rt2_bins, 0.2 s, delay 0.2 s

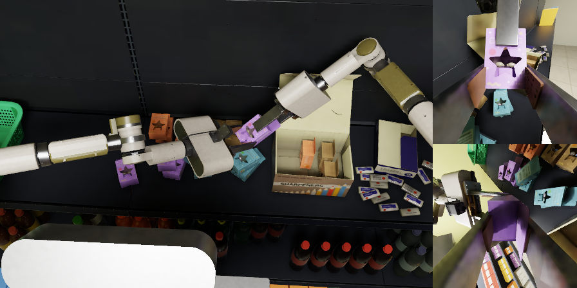R 567 -163 241, -30 73 -61, 37 -50 -78, 28. L 549 -122 220, 49 -79 -37, -87 -48 -11, 45. Camera -61 -82 1083, 56 3 -83, 5 -100 0

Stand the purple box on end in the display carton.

0 128 128 128 127 129 128 176 128 128 128 128 128 128 30
